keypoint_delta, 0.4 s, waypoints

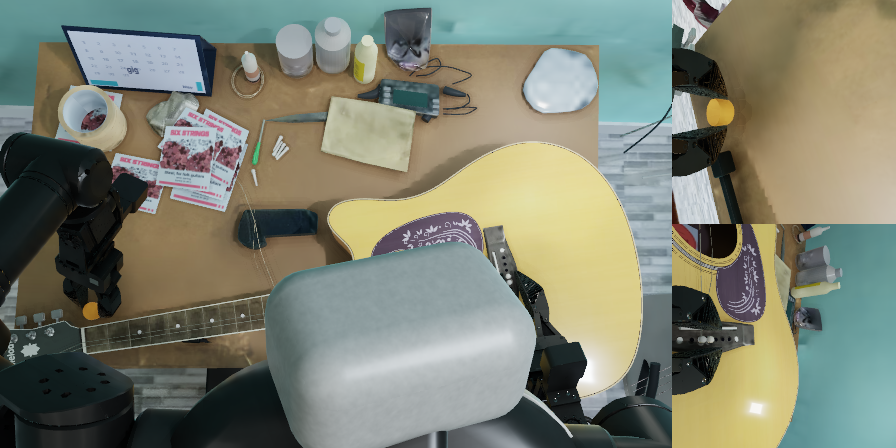R 257 1163 109, -14 47 87, 99 0 16, 17. L -390 1276 74, -21 88 -43, 91 0 -42, 28. Camera 1308, 0 99 16, 100 0 0

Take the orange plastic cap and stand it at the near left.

R500506500504500501496500499 L499517496490490486498490482
